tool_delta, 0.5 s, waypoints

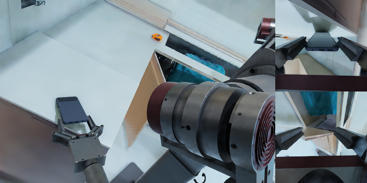R 809 637 751, 48 64 60, 40 -77 50, 82. L -14 573 400, -37 33 87, -92 1 -39, 80. Camera 621, 25 66 71, 94 -35 0

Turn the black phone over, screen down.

R500500500499500500501 L516500499500513501459
